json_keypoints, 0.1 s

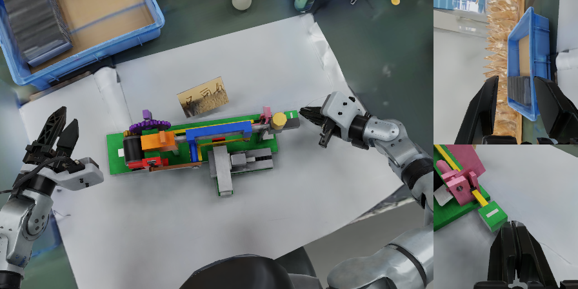R 300 -231 31, 61 60 -52, 69 -72 -1, 0. L 377 192 185, 82 -51 -26, -31 -2 -95, 36. Camera 155 4 824, 17 -5 -98, -30 -95 0
{"right": {"points": [226.7, -302.8, 93.3, 293.3, -224.1, 31.1, 307.1, -238.5, 30.8]}, "left": {"points": [278.3, 252.6, 216.0, 368.4, 191.2, 158.6, 385.6, 192.2, 211.8]}}

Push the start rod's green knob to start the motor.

{"right": {"points": [227.1, -303.7, 88.3, 291.7, -222.8, 26.8, 305.8, -237.0, 26.1]}, "left": {"points": [278.4, 252.6, 215.9, 368.5, 191.3, 158.4, 385.7, 192.2, 211.6]}}
